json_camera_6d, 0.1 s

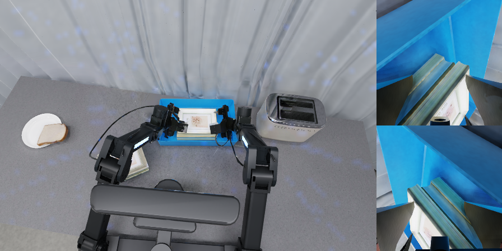R 143 -31 1075, -51 -22 83, 18 92 36, 73. L -58 -39 1079, 44 -24 87, 21 -91 -36, 73. Camera 1000, 2 -44 -90
{"right": {"position": [0.143, -0.031, 1.075], "rotation": [0.841, -0.331, 0.428, 0.180, 0.917, 0.355], "gripper": 0.073}, "left": {"position": [-0.058, -0.039, 1.079], "rotation": [-0.873, -0.342, 0.346, 0.214, -0.909, -0.358], "gripper": 0.073}}

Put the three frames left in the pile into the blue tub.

{"right": {"position": [0.110, -0.024, 1.071], "rotation": [0.776, -0.362, 0.516, 0.179, 0.911, 0.371], "gripper": 0.072}, "left": {"position": [-0.029, -0.030, 1.069], "rotation": [-0.815, -0.382, 0.436, 0.221, -0.900, -0.375], "gripper": 0.072}}
